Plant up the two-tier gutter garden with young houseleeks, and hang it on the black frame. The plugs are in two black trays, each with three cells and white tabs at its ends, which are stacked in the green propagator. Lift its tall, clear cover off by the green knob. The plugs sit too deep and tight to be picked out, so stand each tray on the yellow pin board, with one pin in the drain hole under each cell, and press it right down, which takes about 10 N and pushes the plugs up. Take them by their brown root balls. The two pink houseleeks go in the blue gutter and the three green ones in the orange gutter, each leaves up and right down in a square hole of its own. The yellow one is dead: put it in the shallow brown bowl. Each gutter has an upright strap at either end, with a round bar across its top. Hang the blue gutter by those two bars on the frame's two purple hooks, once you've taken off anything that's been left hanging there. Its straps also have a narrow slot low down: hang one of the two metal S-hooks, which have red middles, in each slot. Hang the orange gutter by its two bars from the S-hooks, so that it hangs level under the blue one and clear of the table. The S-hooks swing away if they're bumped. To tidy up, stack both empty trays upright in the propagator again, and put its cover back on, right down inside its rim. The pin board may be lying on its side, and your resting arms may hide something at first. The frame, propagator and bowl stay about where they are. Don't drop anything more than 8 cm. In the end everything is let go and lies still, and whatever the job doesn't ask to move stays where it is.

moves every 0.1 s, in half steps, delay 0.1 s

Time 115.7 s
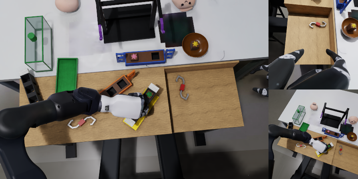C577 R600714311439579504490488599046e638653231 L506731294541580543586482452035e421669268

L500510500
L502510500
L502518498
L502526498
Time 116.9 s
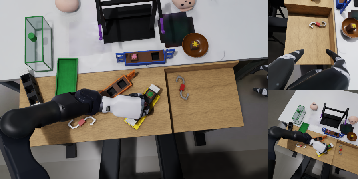C577 R600714311439579504490488599046e638653231 L507736295543578544585480452035e423675269

L496528494
L496522494
L496516496
L496512496
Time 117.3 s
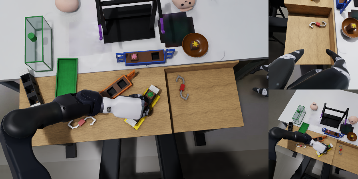C577 R600714311439579504490488599046e638653231 L507739295543579544586480453035e423676269

L496510496
L496508496
L496508496
L496506496
L496506498
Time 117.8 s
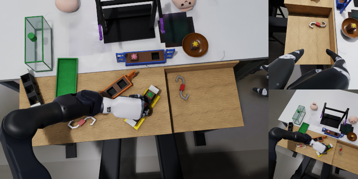C577 R600714311439579504490488599046e638653231 L507740295542579544586481453035e423677269

L498502498
hold
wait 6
R500500500500500500524 L500500500500500500527
R500500500500500500524 L500500500500500500527
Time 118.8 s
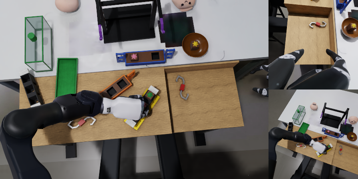C577 R600714311439579504490488599052e638653231 L506740294542580544586481453035e423677269

R500500500500500500512 L500500500500500500517
L502496506502500498505
L502496506
L502498504
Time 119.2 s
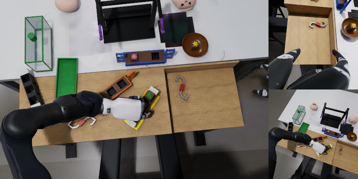C577 R600714311439579504490488599066e638653231 L506741293542580543586481452050e423677269

hold
R470504495502490498500 L498488502
R441506487502482494500 L498478502
R423508484502478494500 L496472502
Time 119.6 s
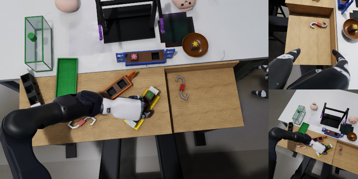C577 R599715310440580503488488599066e638653231 L506741294542580543586481452050e423677269

R444502491504484496500 L494478506
R446500491504484496500 L494470506
R437502487504480494500 L496458504498498500500
R423502484504476494500 L496450506
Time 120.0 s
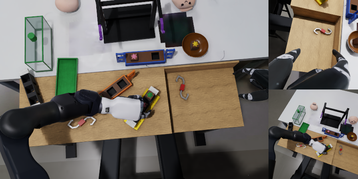C577 R586716307444582496474487596066e637654234 L506736293542580542585480451050e422673268

R442500489504484496500e495516514 L496464508
R444498489504484496500e493518516 L488470505496492498500
R437512479500480494500 L480472503488486495500
R427516475500476494500 L472470503486484495500
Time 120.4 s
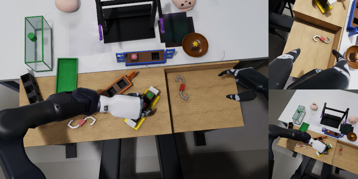C577 R574715305448585493463485591066e635656237 L505729293543581541586477455050e420669268

R443506485502482496500 L478480505492488498500
R443502487502482496500 L478482505492488498500
R433506485504480494500 L476482501486486495500
R421504480504476494500 L470480501482484495500
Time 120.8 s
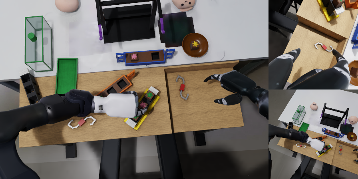C577 R563718302452587488451486586066e633658242 L502725293542583537589471464050e415667265

R441502485502482496500 L476488503488488497500
R443500487502482496500 L476486503490486498500
R435504485504478494500 L476482501486484495500
R419504480504474494500 L470480501484482493500e477480483
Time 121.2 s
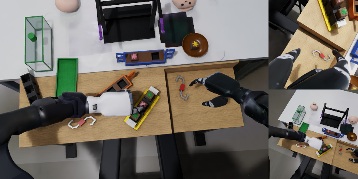C577 R554718299457589484442486580066e630660248 L499723293541585533590466474050e412665263

R439502485502482496500 L476488501488488495500e486480489
R439500485502482496500 L478484501490490498500
R433504483504478492500 L480476503486486493500
R419502480506474494500 L474476501484482493500
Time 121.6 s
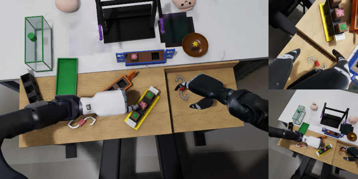C577 R541720296463591481431487571066e624662256 L494719292542586527591459488051e408663260

R439498485504482498500 L476488501490488498500
R441500483502482496500 L476486501490488498500
R433504483502478492500 L476480501484484495500
R417502478504474492500 L472478499484484493500
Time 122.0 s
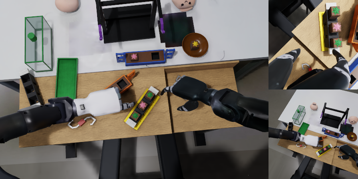C577 R530720293469593478422489562067e616663264 L491716292543587523590456501051e404661257

R439500485504482496500 L478484501490490496500
R439500485504480496500 L478486501490488498500
R433506485504478494500e434486543 L476482501486484495500
R419504482506476494500e418484550 L472478499484484495500e481476479
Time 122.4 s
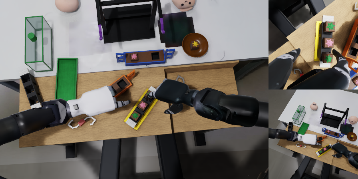C577 R518722289476594476414491551067e607664271 L487713291545588518587453513051e401659254

R438494489506482496500 L478484501490488498500e489478485
R437494487504482496500 L474478501488486495500
R431502487504480494500 L468472500480480491500
R441502487504482494500 L470478501484484495500
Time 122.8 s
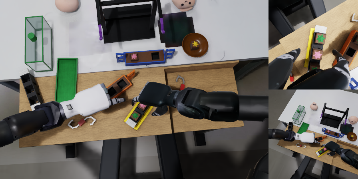C577 R508722287481595476409493541067e596662277 L484710291547587514584451525051e398656251

R461524486502488498500 L462480498482484495500
R478546489502494498500 L454474496476478491500
R490538492e480512507 L440472495474474491500
R492516492e486496505 L432470495474474493500
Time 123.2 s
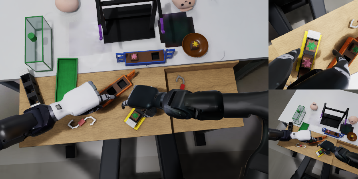C577 R501727285486596477406495534067e587664281 L476705290551586505575452546051e393653244

R494498502 L422474496478476493500
R496494504 L418476496482478493500
L424484496484480495500
L422490498490484498500e469502438
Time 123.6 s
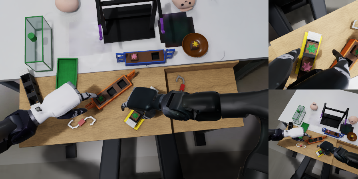C577 R500728284487596477406495533067e586664281 L466701288556583499566457562051e388649234

Re492482502 L420494496492486498500e471508439
Re492480504 L416502494488484495500
R500496504 L434508493490488500500
R498498502 L444510493492490498500
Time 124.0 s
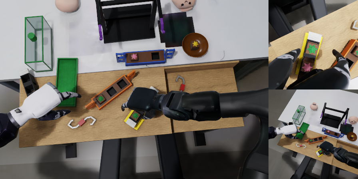C577 R500728284487596476406495533067e585662282 L451699288558582498559460570051e382651223

L449520488488492497500
L443542481482492497500e479624437
Re492478502 L447552477480492497500e487626445
Re490476504 L451546480482492495500
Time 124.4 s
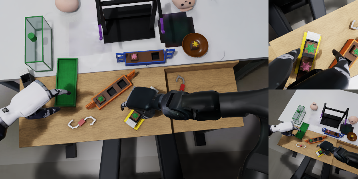C577 R500728284486596476406495534067e585661282 L445694289558582501557458571051e379662215

R498494504 L457550478480492495500
R498496502 L465552478480492495500
L477544483486496497500e503556478
R502504498 L484524489492498498500e505550486
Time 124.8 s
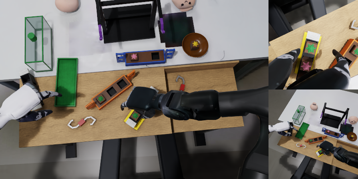C577 R500728285486596477406495533067e584659282 L439698287559581498554462575051e378674209

Re490478502 L486516495494498496500
Re488476503 L492518494492498496500
R498494504 L500514496494500496500
R498496502 L502506498
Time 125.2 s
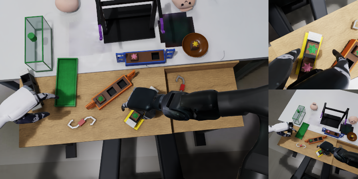C577 R500729284487596476406495533067e583657282 L436700286560580497553464577051e379681207

hold
R502504500
hold
hold
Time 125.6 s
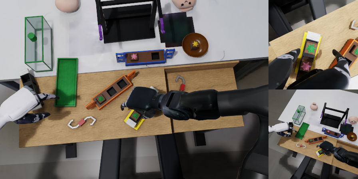C577 R500728285486596477406495533067e582656282 L436700286560580496553464577051e379681207

hold
hold
R504506500
R508514498
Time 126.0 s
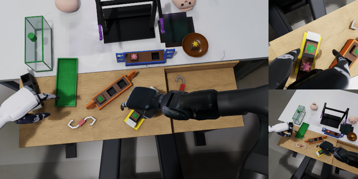C577 R500728284486596477406495533067e582656282 L436700286560580496553464577051e379682207

R506522498
R504524498
R500520498
R500518498e488498503
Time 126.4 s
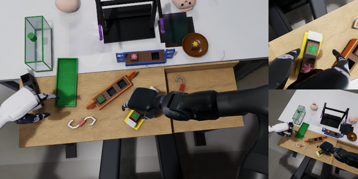C577 R501731284486596476406495534067e582658283 L436700286560580496553464577051e379682207

R500518498e486496503
R498514498
R494510500
R496512498
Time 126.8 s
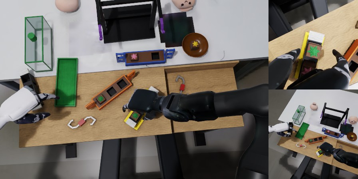C577 R501735284486596477406495534067e580658283 L436700286560580496553464577051e379682207

R498508498
R500506498
hold
hold
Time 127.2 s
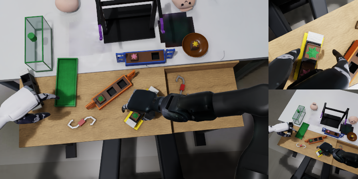C577 R500736284486596476406495534067e580659283 L436700286560580496553464577051e379682207

hold
hold
R504500500500498500460
R506500496500498500460
R506500498500500500460
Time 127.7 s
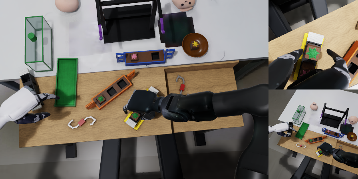C577 R500736284486596476406495533049e580659283 L436700286560580496553464577051e379682207

R504500500500500500472
R502500500500500500478
R502500500500500500478
R502500500500500500478
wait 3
R502478502
R502454506
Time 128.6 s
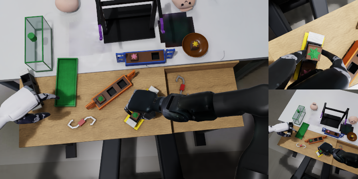C577 R501736284486596476406495533026e580659283 L436700286560580496553464577051e379682207

R483460525500508500490
R460474544502514500490e460474508
R448494550502518500490e441488511
R438496551502516500490
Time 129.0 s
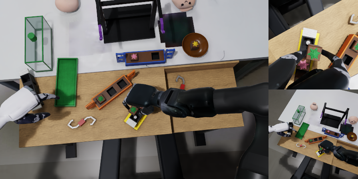C577 R499731288485596476408495538026e579655283 L436700286560580496553464577051e379682207

R440500545500514500490
R440502545500516500490
R442504545500516500490
R444504539500514500490e432496503
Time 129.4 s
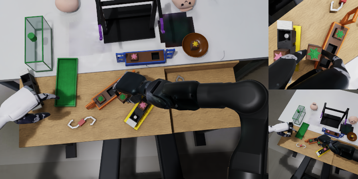C577 R488731300482596480414494551026e568656285 L436700286560580496553464577051e379682207

R461504520498508500490e444486501
R461502516502504500490
R463502520502506502490
R469510519500506500490
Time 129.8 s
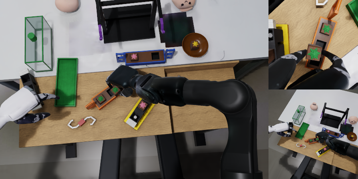C577 R482732307481596481418495557026e559656285 L436700286560580496553464577051e379682207

R478506507e466494498
R486514497e472494497
R488512497
R488510499
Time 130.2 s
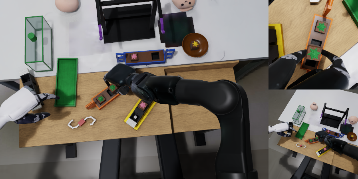C577 R479735309481596482419495559026e554657285 L436700286560580496553464577051e379682207

R490512498
R494516498
R494518496e480498497
R496516498e478494497
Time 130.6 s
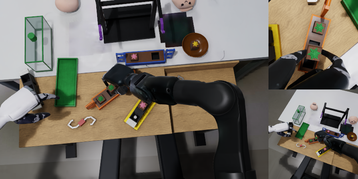C577 R479737309480596482420495559026e553658285 L436700286560580496553464577051e379682207

R490504496
R486492499
R492494500
R494496500
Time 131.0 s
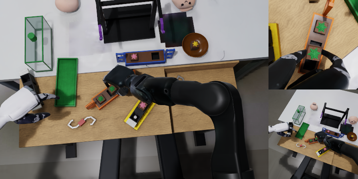C577 R479739309481597482419495559026e550658285 L436700286560580496553464577051e379682207

R494496498
R494496500
R496496500
hold
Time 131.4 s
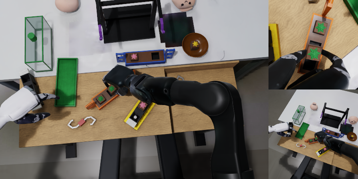C577 R478739309481596482419495559026e550658285 L436700286560580496553464577051e379682207

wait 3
R498506500500502502490
R496512498
R496514496
R500514498
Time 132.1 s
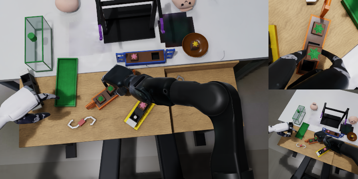C577 R477739308479596482420494559026e550658285 L436700286560580496553464577051e379682207

R502510500e486496497
R502510502e484494497
R498510500
R498514500
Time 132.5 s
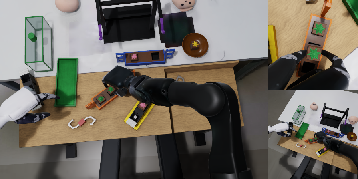C577 R477741308479596481420494560026e548658284 L436700286560580496553464577051e379682207

R500514500
R502512498
R502506498
R504504500
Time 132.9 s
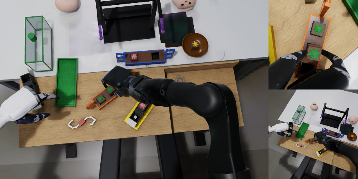C577 R477742309479596482420494560026e547659284 L436700286560580496553464577051e379682207

R504504498
R502504498
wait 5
R502500500500500498540
R500500500500500498540
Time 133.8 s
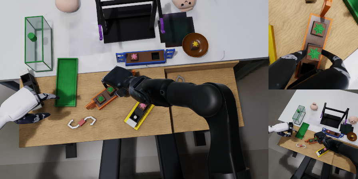C577 R477743308479596482420494560028e547660284 L436700286560580496553464577051e379682207

R500500500500500500539
R500500500498500500517
R502500502500500500508
hold
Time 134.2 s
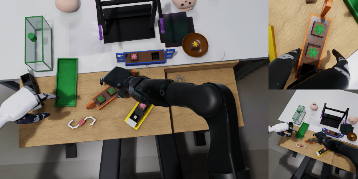C577 R477743308479596481420494560067e547659284 L436700286560580496553464577051e379682207

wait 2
R504486502
R510472502
R514454505
R516444509502500500500
